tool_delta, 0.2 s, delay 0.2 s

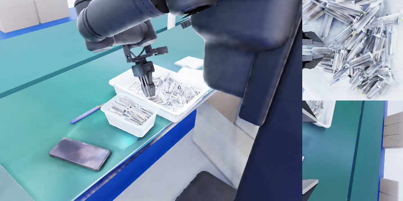R 146 352 1085, -74 57 35, 43 1 90, 107. L -5 537 806, 27 89 -38, 52 -46 -71, 20. Camera 571, 0 58 81, 100 0 0

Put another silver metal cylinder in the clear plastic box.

L500500516500500500499
